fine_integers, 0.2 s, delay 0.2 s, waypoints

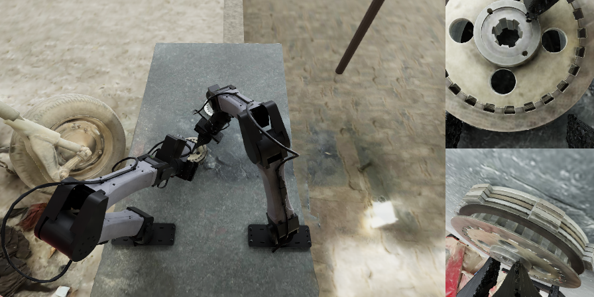R 310 61 43, -34 58 -74, -47 -78 -40, 0. L 243 104 16, 45 -19 -87, -40 -92 0, 77. Camera -129 -41 842, 47 1 -88, 1 -100 0
30956,6129,4301,-24599,5000,6534,0,24312,10384,1605,28867,-6005,7494,7716

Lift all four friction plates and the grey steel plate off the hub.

31159,5932,3701,-24951,4999,6347,0,24706,10790,1605,28929,-6052,7496,7642
